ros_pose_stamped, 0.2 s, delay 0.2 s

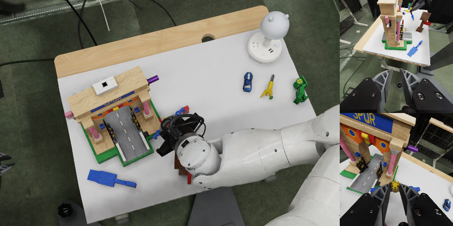R 396 -118 184, 70 18 -69, 45 -87 22, 17. L 391 328 222, 15 -61 -78, -97 -24 0, 17. Camera 83 -37 1230, 31 -8 -95, -26 -96 0
right_pose: {position: {x: 0.3960, y: -0.1176, z: 0.1836}, orientation: {x: 0.883, y: 0.259, z: 0.391, w: 0.010}}
right_gripper: {position: 0.0171}
left_pose: {position: {x: 0.3908, y: 0.3280, z: 0.2218}, orientation: {x: 0.743, y: -0.581, z: 0.261, w: 0.206}}
left_gripper: {position: 0.0170}

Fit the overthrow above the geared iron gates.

right_pose: {position: {x: 0.4029, y: -0.0618, z: 0.1800}, orientation: {x: 0.881, y: 0.190, z: 0.432, w: -0.020}}
right_gripper: {position: 0.0000}
left_pose: {position: {x: 0.3910, y: 0.3281, z: 0.2221}, orientation: {x: 0.743, y: -0.581, z: 0.260, w: 0.206}}
left_gripper: {position: 0.0177}
